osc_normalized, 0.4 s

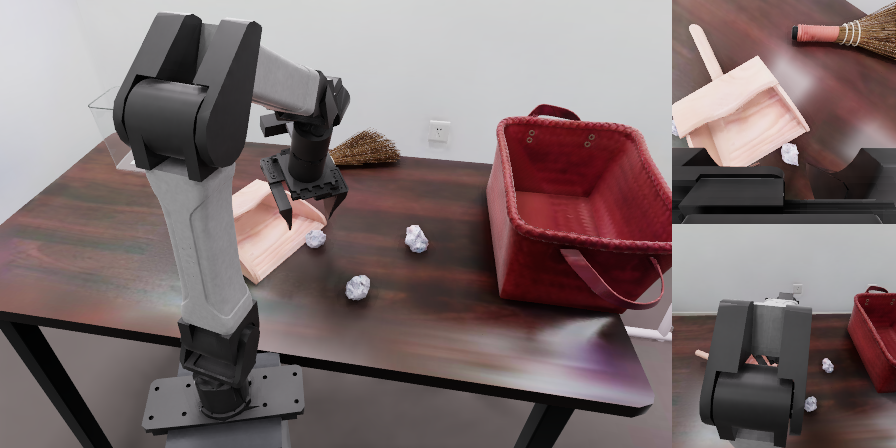R 289 -132 67, 39 12 -91, 30 -95 1, 70. Camera -345 -101 550, 78 -10 -62, -12 -99 0

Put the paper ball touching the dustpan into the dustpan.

[0.000, -0.002, 0.000, 0.000, 0.000, 0.000, -0.86]
